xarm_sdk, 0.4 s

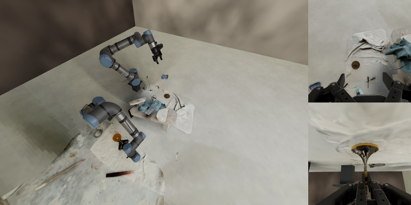R 375 -481 78, -90 15 -42, -17 -99 1, 10. L 373 368 575, 49 2 -87, 2 -100 -1, 88. Camera 865 -590 1245, -31 52 -80, 86 51 0
right.set_servo_cartesian([374.6, -480.9, 77.7, 179.2, 65.3, -10.6])
right.set_gripper_position(94)
left.set_servo_cartesian([372.7, 368.4, 574.5, -179.2, -29.3, 0.7])
left.set_gripper_position(850)

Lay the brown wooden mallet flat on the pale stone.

right.set_servo_cartesian([376.3, -480.9, 76.8, 179.2, 65.3, -10.6])
right.set_gripper_position(294)
